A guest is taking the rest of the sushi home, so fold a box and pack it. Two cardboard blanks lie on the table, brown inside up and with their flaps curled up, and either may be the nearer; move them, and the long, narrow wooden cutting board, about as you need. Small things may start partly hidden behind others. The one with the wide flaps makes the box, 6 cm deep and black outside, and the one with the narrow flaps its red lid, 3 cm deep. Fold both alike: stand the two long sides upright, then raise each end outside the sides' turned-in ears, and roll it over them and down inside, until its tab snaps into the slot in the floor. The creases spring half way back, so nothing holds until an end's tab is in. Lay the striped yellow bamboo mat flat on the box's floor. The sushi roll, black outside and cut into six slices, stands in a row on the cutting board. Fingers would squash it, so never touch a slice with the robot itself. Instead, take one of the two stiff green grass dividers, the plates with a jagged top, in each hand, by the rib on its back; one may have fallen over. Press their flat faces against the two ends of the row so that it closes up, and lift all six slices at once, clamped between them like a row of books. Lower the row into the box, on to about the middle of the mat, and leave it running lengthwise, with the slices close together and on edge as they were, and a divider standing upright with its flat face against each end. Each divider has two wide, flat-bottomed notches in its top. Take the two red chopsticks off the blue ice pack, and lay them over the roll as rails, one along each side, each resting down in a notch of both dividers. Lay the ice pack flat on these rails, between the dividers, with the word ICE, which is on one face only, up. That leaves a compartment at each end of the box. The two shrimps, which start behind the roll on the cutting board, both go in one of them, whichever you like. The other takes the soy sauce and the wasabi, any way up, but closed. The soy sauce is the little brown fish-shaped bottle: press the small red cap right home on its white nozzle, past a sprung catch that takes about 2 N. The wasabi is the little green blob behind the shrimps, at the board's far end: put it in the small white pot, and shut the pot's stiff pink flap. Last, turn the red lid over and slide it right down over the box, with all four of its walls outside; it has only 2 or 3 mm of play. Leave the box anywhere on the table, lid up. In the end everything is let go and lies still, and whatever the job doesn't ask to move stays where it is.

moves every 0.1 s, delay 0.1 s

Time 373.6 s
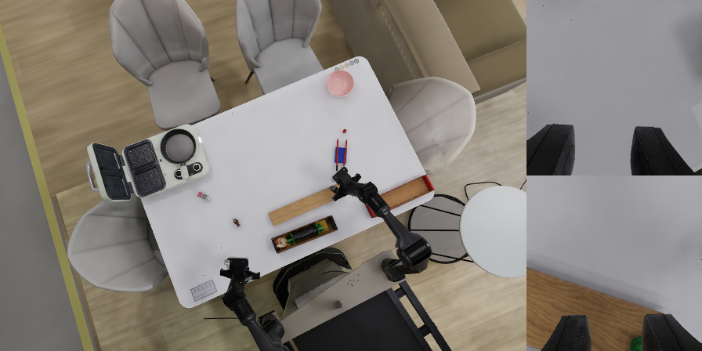C581 R574849295469592524573507568024 L474835213506592539599497490025

R501494508506500500500
R501494508506500500500
R501494508506500500500
R501494508506500500500
R501493508506500501500
R500493508505500501500
R500493506504500501500
R500494505504500501500
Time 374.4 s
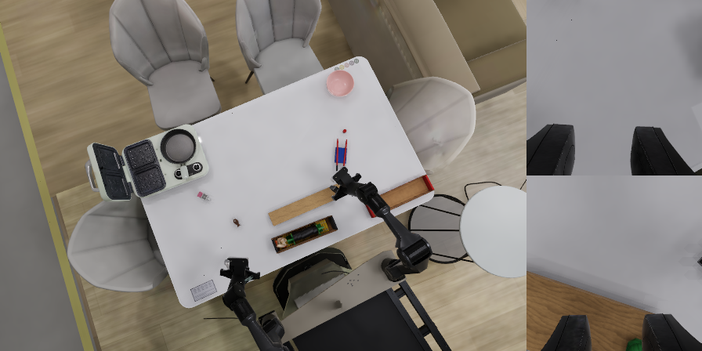C581 R574849296469592526573505568024 L474835213506592539599497490025

R500494505504500501500
R500494505504500501500
R500493505503500501500
R500494505503500501500
